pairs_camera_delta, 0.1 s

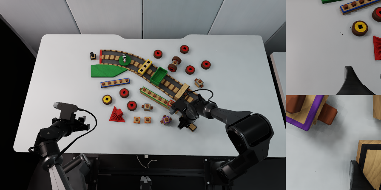R 217 131 958, 1 37 93, 71 -65 26, 31. L -270 96 805, 11 -22 97, 98 17 -7, 37. Camera 954, 0 -37 -93

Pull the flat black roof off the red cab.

R: position x=+0 y=+0 z=+0 grip=-15 | L: position x=+0 y=+0 z=+0 rotation rx=+0.0 ry=+0.1 rz=+0.0 grip=+1
